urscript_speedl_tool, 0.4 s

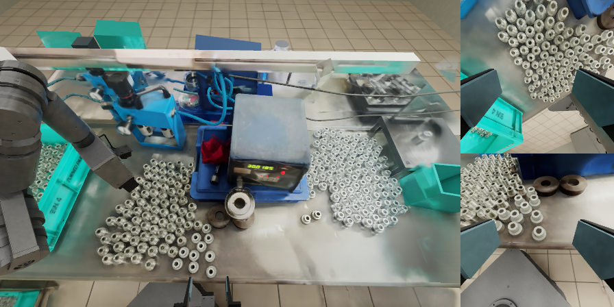R -46 564 -33, -6 67 74, 100 7 1, 82. L -276 450 211, 2 100 -2, 74 -3 -68, 82. Camera 642, 1 85 53, 100 -1 0

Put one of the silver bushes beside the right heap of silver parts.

speedl(in_tool([0.018, -0.016, 0.032, -0.06, -0.13, -0.19]), a=5) # right
rq_move(0) # right
speedl(in_tool([0.000, 0.000, 0.000, 0.00, 0.00, 0.00]), a=5) # left
rq_move(0) # left
